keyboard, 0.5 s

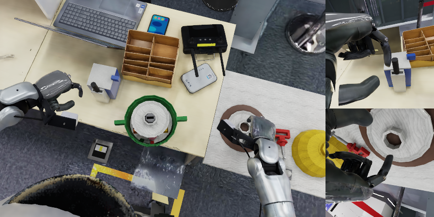R 314 949 196, 0 100 -1, 24 0 97, 61, tips 73 115 91, 20 178 113, 8 114 53, -11 115 52, -33 111 53. L -279 793 270, 35 94 -4, -73 25 -63, 24, tips 46 -113 92, 15 -139 114, -6 -101 57, -21 -103 55, -45 -99 55. Camera 1002, 0 96 29, 100 0 0

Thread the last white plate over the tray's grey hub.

R> d3 f24 w16 z5 L> z2
